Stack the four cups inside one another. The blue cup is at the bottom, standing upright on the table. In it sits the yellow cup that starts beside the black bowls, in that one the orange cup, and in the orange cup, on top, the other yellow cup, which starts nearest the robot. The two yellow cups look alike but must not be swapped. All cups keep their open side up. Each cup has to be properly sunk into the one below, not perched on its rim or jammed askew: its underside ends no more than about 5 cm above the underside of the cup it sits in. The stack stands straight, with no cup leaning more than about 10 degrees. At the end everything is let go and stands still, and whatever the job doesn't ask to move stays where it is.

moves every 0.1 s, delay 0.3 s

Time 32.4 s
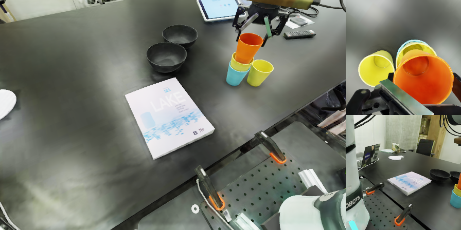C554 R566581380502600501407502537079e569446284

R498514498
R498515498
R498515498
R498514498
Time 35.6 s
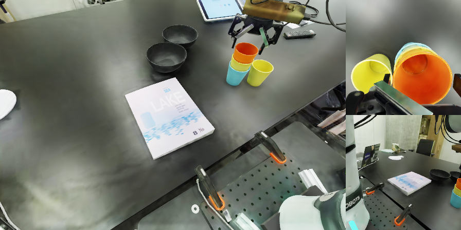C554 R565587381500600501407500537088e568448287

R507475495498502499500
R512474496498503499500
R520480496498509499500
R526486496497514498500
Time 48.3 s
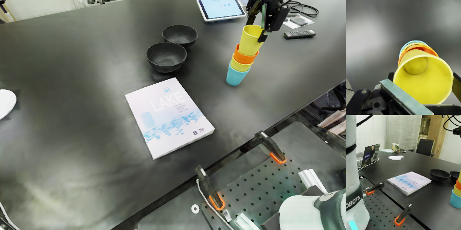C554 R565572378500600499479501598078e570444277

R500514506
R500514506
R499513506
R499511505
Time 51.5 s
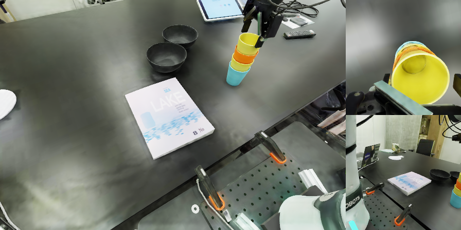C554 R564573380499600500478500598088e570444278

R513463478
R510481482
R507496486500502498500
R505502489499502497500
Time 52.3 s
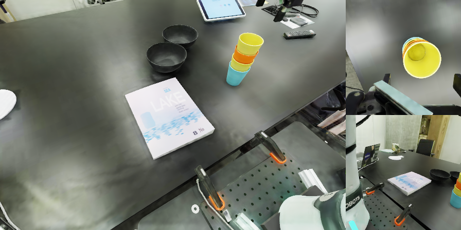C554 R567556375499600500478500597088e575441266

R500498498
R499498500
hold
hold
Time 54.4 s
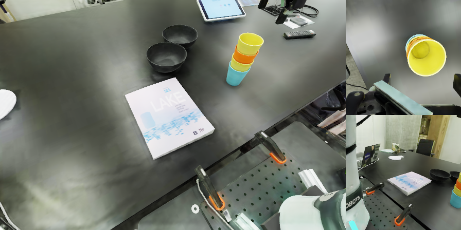C554 R568556374501600500479500598088e575440265

done
